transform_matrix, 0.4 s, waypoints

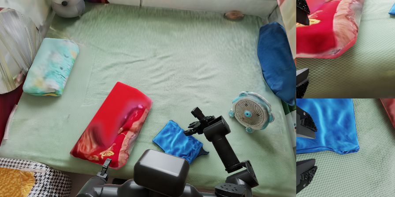R 445 -198 65, 11 46 -88, 78 -59 -21, 43. L 178 282 31, 72 -13 -68, -67 12 -73, 82. Camera 27 52 1344, 44 2 -90, 9 -100 2
right matrix: 0.619 0.778 0.106 0.445 0.666 -0.591 0.455 -0.198 0.417 -0.212 -0.884 0.065; gripper: 0.043
left matrix: -0.179 -0.672 0.718 0.178 -0.984 0.124 -0.129 0.282 -0.002 -0.730 -0.684 0.031; gripper: 0.082

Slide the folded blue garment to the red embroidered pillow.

right matrix: 0.609 0.785 0.109 0.444 0.675 -0.586 0.448 -0.199 0.416 -0.199 -0.887 0.045; gripper: 0.042
left matrix: -0.178 -0.671 0.720 0.203 -0.984 0.124 -0.128 0.274 -0.003 -0.731 -0.682 0.022
